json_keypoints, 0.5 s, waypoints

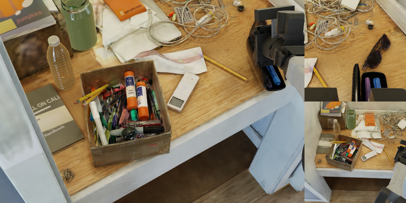R 588 -262 88, 77 -20 -61, -27 -96 -1, 9. Camera 72 322 940, 50 -25 -83, -45 -89 0
{"arm": {"points": [496.2, -237.4, 160.7, 592.1, -247.9, 87.9, 584.4, -275.9, 87.5]}}

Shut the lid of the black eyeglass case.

{"arm": {"points": [489.3, -274.3, 140.9, 589.6, -261.7, 75.3, 584.4, -282.4, 67.4]}}
